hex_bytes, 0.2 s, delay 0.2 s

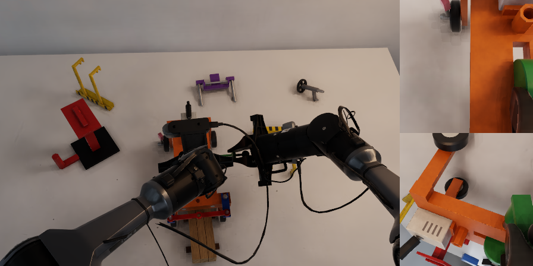R 76 684 378, -66 71 22, 9 37 -92, 14. L -13 684 362, -7 85 52, 99 1 11, 12. Camera 813, 0 84 54, 100 0 0

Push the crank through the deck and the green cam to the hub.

7F8803809800800800FFF800800800800800800FFF
